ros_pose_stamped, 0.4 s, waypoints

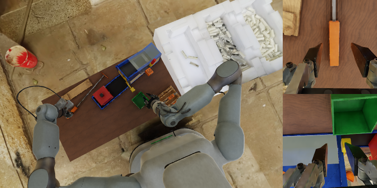R 353 -9 306, 57 21 -80, -35 94 0, 29. L 456 493 244, 2 -4 -100, -89 -45 0, 45. Camera 275 58 1493, 8 -4 -100, -38 -92 0
right_pose: {position: {x: 0.3533, y: -0.0086, z: 0.3062}, orientation: {x: -0.168, y: 0.933, z: 0.056, w: 0.315}}
right_gripper: {position: 0.0288}
left_pose: {position: {x: 0.4559, y: 0.4925, z: 0.2435}, orientation: {x: 0.851, y: -0.524, z: 0.022, w: 0.011}}
left_gripper: {position: 0.0450}

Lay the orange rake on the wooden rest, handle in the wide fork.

right_gripper: {position: 0.0295}
left_pose: {position: {x: 0.4559, y: 0.4986, z: 0.2390}, orientation: {x: 0.851, y: -0.524, z: 0.017, w: 0.008}}
left_gripper: {position: 0.0464}
